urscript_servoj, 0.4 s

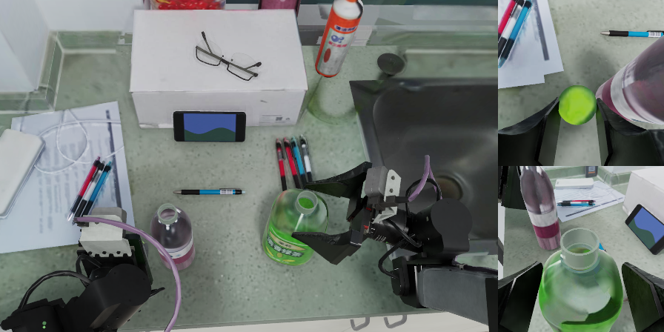R joints -1 86 15 78 -72 7, 266 -150 163, 31 95 4, 95 -31 0, 87. L joints -59 64 22 2 -46 -39, 228 137 91, 89 -8 -45, -3 -99 12, 37. Camera 3 0 805, 47 -8 -88, -4 -100 7
servoj([-0.0122, 1.4978, 0.2684, 1.3528, -1.2653, 0.1180]) # right
rq_move(0) # right
servoj([-1.0262, 1.1152, 0.3763, 0.0322, -0.8008, -0.6811]) # left
rq_move(146) # left

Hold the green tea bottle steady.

servoj([-1.3574, 1.1162, 0.6119, -0.6188, -0.9644, -1.0454]) # left
rq_move(255) # left
